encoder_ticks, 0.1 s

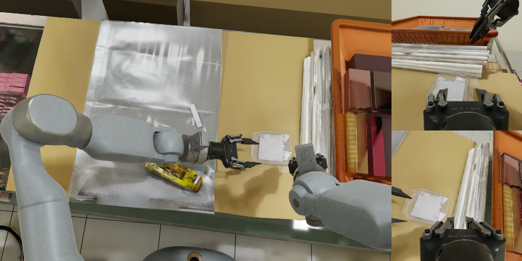R joints -95 -68 36 137 145 4 32, 419 -282 143, 55 -17 -82, 17 -94 31, 22. L joints 149 68 -68 -99 -90 -23 4, 430 -162 68, 15 -89 -42, -99 -17 0, 60. Camera 103 -9 1155, 33 3 -94, 10 -100 0
970,1279,2454,3603,3696,2095,2416,22,3747,2825,1274,926,1027,1788,2098,60

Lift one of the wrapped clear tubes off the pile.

970,1279,2454,3603,3696,2095,2416,22,3728,2806,1284,916,999,1800,2093,60
